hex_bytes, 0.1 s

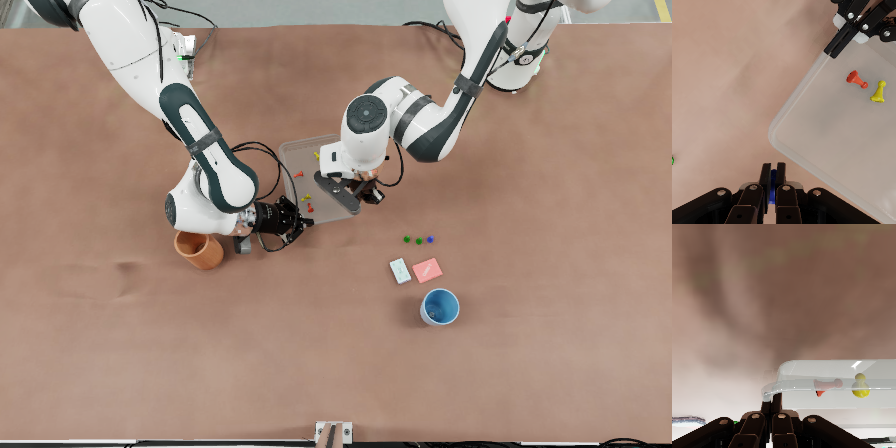R -89 1007 378, 73 67 16, -21 0 98, 4. L 40 941 422, -1 100 1, -73 -2 68, 8. Camera 1037, -2 94 35, 100 2 0

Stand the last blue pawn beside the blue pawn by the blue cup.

800800800800800800FFF79C7837EC7FD824A3FFF2
